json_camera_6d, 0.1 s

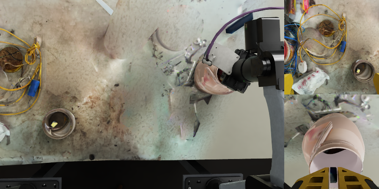R 237 -60 699, -8 -3 100, 48 -88 1, 6. L -385 27 522, -5 -46 89, 100 3 7, 93. Camera 860, 8 -2 -100
{"right": {"position": [0.237, -0.060, 0.699], "rotation": [-0.875, -0.476, -0.089, 0.477, -0.879, 0.008], "gripper": 0.006}, "left": {"position": [-0.385, 0.027, 0.522], "rotation": [0.056, -0.887, -0.458, 0.997, 0.029, 0.066], "gripper": 0.093}}

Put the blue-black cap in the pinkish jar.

{"right": {"position": [0.255, -0.061, 0.685], "rotation": [-0.855, -0.507, -0.114, 0.513, -0.858, -0.034], "gripper": 0.000}, "left": {"position": [-0.385, 0.027, 0.522], "rotation": [0.057, -0.887, -0.458, 0.997, 0.030, 0.066], "gripper": 0.093}}
